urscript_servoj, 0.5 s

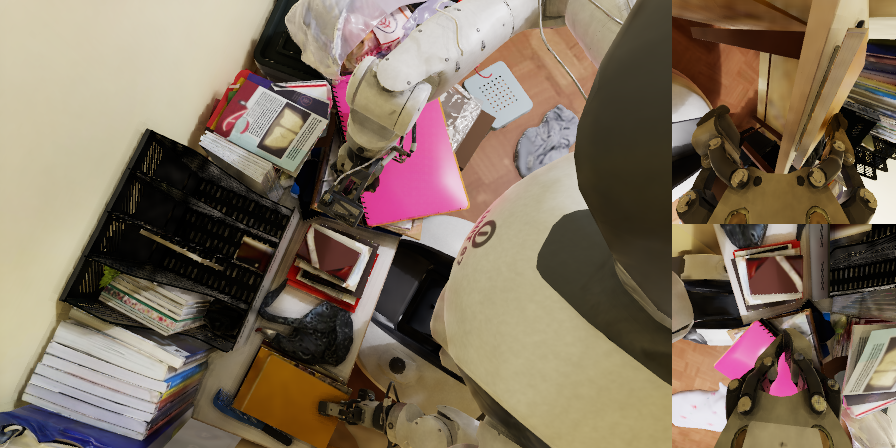R joints -22 -46 11 -116 -24 -21 67, 309 -35 192, -1 43 -90, 100 4 0, 0. L joints 142 -96 -93 -98 -13 -12 10, 105 329 -25, 68 33 -65, 59 28 76, 114. Camera 229 135 987, 8 -14 -99, -85 -52 0
servoj([-0.3807, -0.7988, 0.1903, -2.0276, -0.4208, -0.3704, 1.1668]) # right
rq_move(255) # right
servoj([2.4724, -1.6714, -1.6195, -1.7179, -0.2340, -0.2169, 0.1725]) # left
rq_move(14) # left

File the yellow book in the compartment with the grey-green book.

servoj([2.5430, -1.6809, -1.6079, -1.6863, -0.2351, -0.3007, 0.1486]) # left
rq_move(18) # left
